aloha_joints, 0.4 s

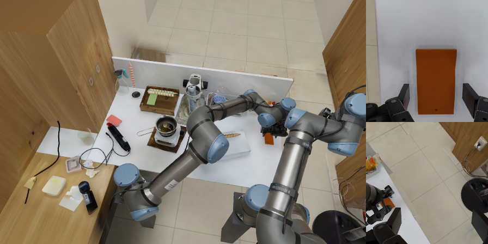R joints -106 -55 -111 -77 82 15, 286 -561 416, 40 -26 -88, -55 -84 0, 88. L joints -139 -148 -48 -75 90 127, 454 -411 18, 0 1 -100, -6 100 1, 68. Camera -382 -25 1265, 56 9 -82, 17 -99 0
[-2.423, -2.575, -0.835, -1.305, 1.571, 2.213, 0.77, -1.850, -0.962, -1.936, -1.338, 1.434, 0.257, 1.00]

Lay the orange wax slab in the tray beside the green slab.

[-2.424, -2.581, -0.839, -1.297, 1.570, 2.213, 0.77, -1.850, -0.962, -1.936, -1.338, 1.434, 0.257, 1.00]
